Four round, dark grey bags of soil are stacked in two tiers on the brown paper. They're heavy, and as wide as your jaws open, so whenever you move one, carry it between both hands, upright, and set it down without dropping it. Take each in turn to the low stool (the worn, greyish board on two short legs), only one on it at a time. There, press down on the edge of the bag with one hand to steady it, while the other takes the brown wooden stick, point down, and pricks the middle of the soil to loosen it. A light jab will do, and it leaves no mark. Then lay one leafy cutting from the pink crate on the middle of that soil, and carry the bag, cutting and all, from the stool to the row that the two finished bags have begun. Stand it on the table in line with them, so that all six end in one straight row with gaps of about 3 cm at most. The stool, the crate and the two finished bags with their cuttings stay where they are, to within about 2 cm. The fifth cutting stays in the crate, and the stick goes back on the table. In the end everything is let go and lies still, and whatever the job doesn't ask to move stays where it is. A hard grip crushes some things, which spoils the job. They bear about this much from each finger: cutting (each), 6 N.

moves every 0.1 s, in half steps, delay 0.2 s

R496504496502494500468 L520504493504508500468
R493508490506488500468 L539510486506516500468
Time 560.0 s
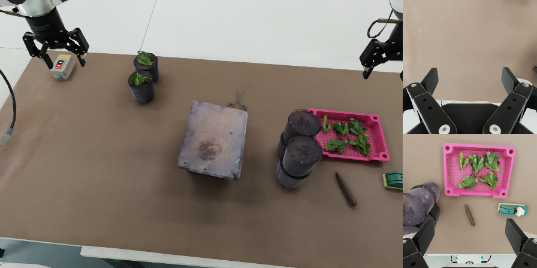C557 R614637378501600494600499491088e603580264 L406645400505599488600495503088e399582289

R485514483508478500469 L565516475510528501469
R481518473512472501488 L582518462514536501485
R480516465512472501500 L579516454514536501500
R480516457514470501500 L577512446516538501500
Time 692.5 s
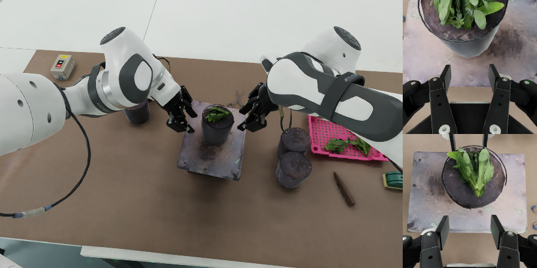C557 R526669370451587507518503598056e594579256 L493680376548587491483499401056e409581281

R477542509504494500500 L516502501
R479538509504494500500 L514502503
R481532509504492500500 L512500503
R481528509504492502500 L512500503
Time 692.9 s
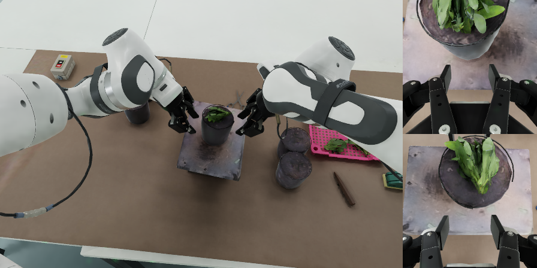C557 R525674369451587507519502598056e593579257 L494680375548587491483499401056e410581282

R481528509504494502500 L512500503
R481528509506494500500 L512500503
R481526509506494500500 L510502501
R484520507504492500500 L508500500
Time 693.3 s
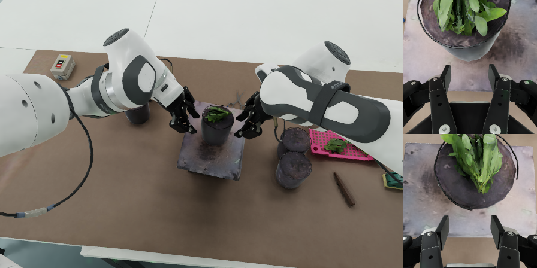C557 R525677370451587507519502598056e593580259 L495680376548587492484500401056e410581282

R486516507504492500500
R486512507504494500500
R487508509504494500500
R487508509506494500500
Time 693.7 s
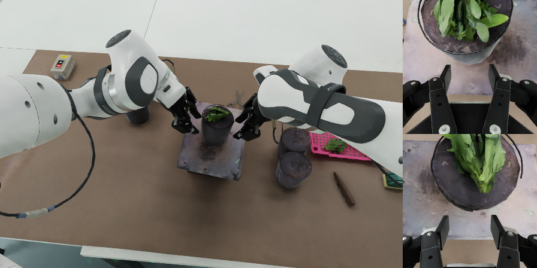C557 R524679370451587507518502598056e593580260 L496681376549587492485500401056e410581282

R487508509506494500500
R488508507504494500500
R492506506
R496502506
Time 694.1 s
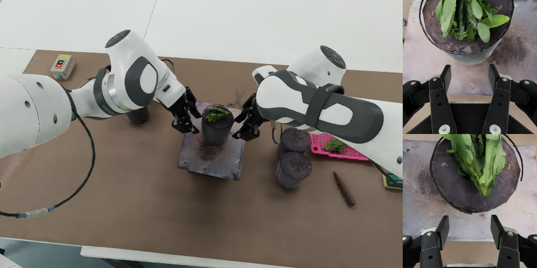C557 R523679370451587508517501599056e593580261 L496680376549587492485500401056e410581282

R500498506
R500494506
R500494504
hold
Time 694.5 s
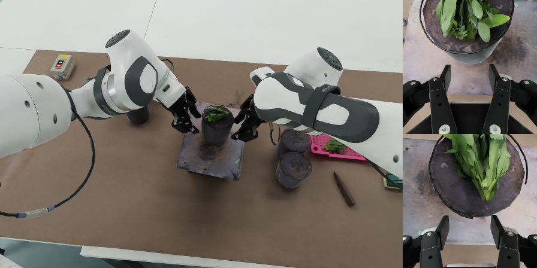C557 R522680371451587508516500599056e593580262 L496680376549587492485500401056e410581282

hold
hold
hold
hold
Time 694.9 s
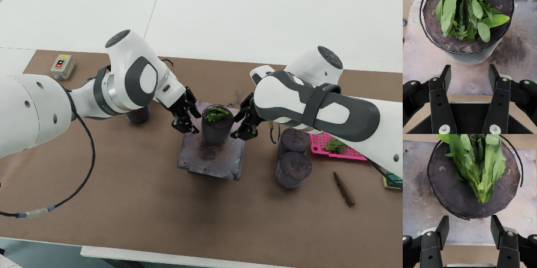C557 R522680371451587508516500599056e593580262 L496680376549587492485500401056e410581282

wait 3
R486500499 L514500497
R470500504 L530500494
R460500506 L540500492
R457502510 L546502494
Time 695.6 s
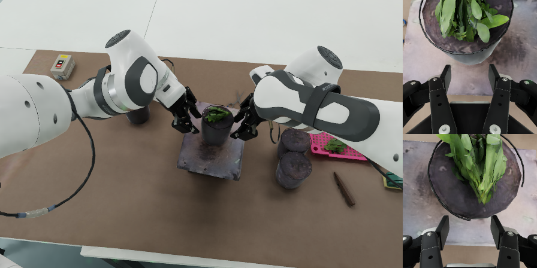C557 R522680371451587508515500599056e593581262 L497680375549587492484500401056e410581282

R455504510 L546504500
R448502507 L552504497
R450482505 L550484495
R452462501 L547466490
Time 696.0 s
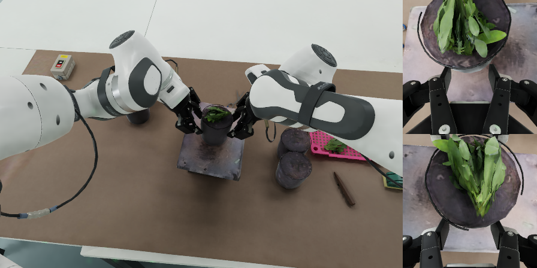C557 R519680372451587507515500599056e593581264 L499680375549587493484501401056e411582283

R444430499 L533434490
R432398500 L521402491
R404400503 L490404493
R380412504502502506500 L464416494
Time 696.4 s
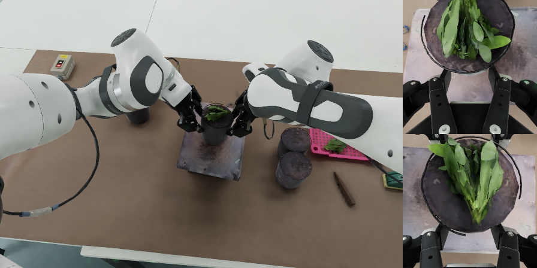C557 R519678373453588507515501599056e593581265 L500678376549587493485501401056e411582283

R360434501502502506500 L442436491
R348458502500502506500 L430458492
R342472504500500506500 L424472494
R339482507500500508500 L422480496
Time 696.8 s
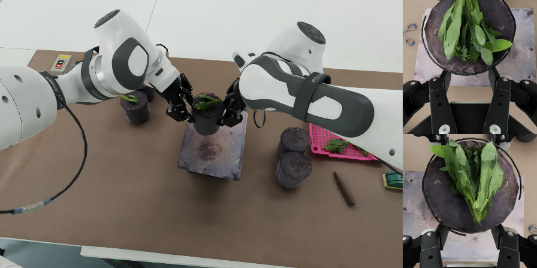C557 R510668375453588508516500599056e592582266 L492669378550586492485499401056e408580280

R366484505502500508500 L448482493
R368484505502500508500 L448480491
R364480505502500508500 L444478491
R354478504502500508500 L434476492
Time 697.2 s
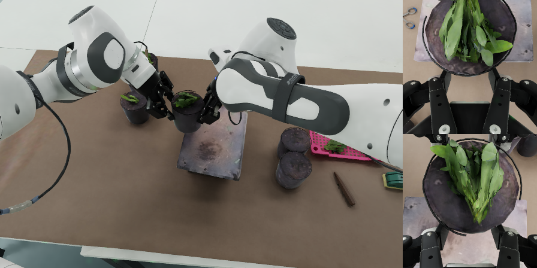C557 R497668377454588507516500599056e589585274 L478669380550586491485499401056e404580277

R372478501502500508500 L453476487
R368480501502500508500 L449476487
R364480501502502508500 L445476489
R374480499502502508500 L455476486
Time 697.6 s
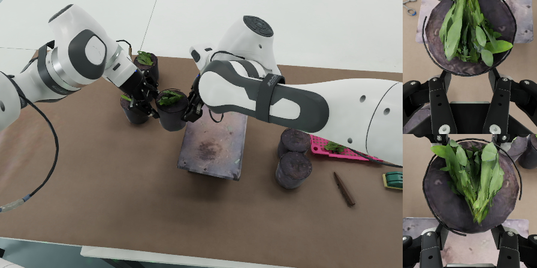C557 R484668379454588507515501599056e585589281 L466669382550586492485499401056e402579276

R364480499502502508500 L445476487
R360480501502500506500 L441478487
R372480499502500506500 L455478486
R366486499500500506500 L449482485
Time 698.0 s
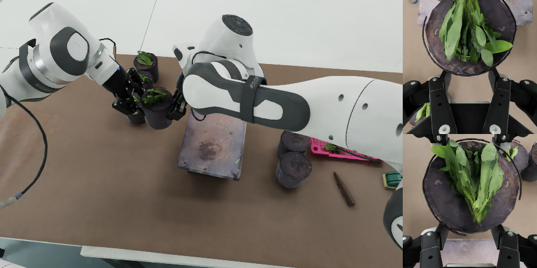C557 R474668380453588507515500599056e581593286 L456669384550586492485500401056e401579275

R362490501500502506500 L443486487
R374490497502502506500 L457484484
R374506497502502506500 L455502484
R376522497502502506500 L457518484
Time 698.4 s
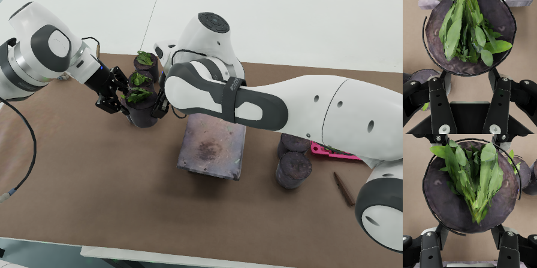C557 R461668382453588506515501599056e574601292 L443669386550586493486500401056e399579275

R390524496502502506500 L471518482
R402544497504502506500 L485540485
R416560500504502506500 L499558488
R428558500506502506500 L511562489
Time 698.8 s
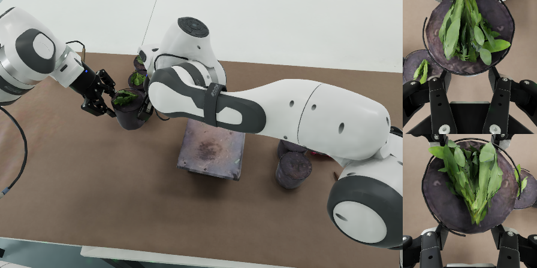C557 R452674383453588505514502599056e568608296 L434673386550586494486501401056e398579276

R436566501506504506500 L519572489
R442568499508504506500 L525576489
R446556499510504507500 L531568488
R450556497510502507500 L535568488496502494500
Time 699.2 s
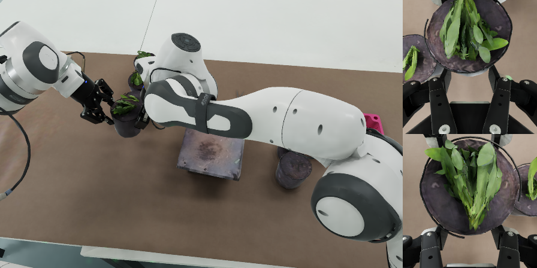C557 R449685383453588503515504599056e566613299 L431684386548588493485501401056e398580279

R454556498512502507500 L537570486496502494500
R456548498512500507500 L539562486496502494500
R456540498512500507500 L539554486
R458528498512500507500 L539544486
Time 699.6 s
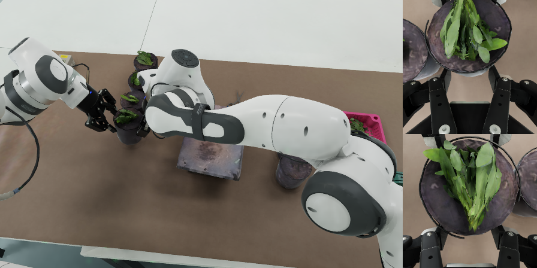C557 R448699384453588503516505599056e564618301 L430697387548587493485501401056e400581285

R458520500512500505500 L541538488
R472508495512500505500 L531524488
R484506491512498505500 L519520487
R495504488512498505500 L509518486
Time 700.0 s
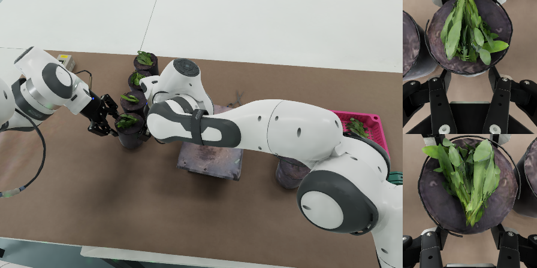C557 R448703385452588504516505599056e563621302 L430702388549587494485501401056e400583289

R503504486510498503500 L503516488
R511500483508500502500 L501512488
R515496483506500502500 L497508490
R519494481 L493506490
